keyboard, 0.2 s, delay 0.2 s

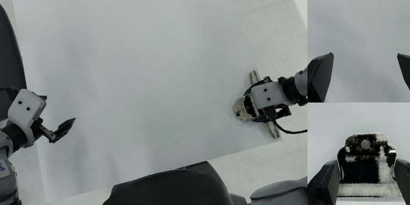R 241 692 152, -51 85 -15, -26 1 97, 61. L -209 614 127, 46 66 59, 81 -4 -58, 78. Camera 722, 0 97 23, 100 0 0

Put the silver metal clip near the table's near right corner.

R> f2 x41 L> z2
